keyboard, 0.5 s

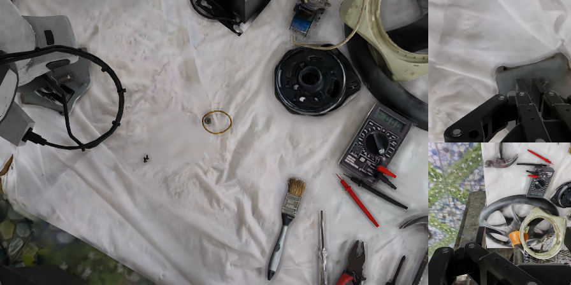R 299 500 -47, 20 90 40, -89 0 45, 88. L -276 856 260, -1 100 -1, -86 0 51, 13. Camera 886, 0 98 20, 100 0 0

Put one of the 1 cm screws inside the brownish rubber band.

L> d55 r8 s37 q14 z5
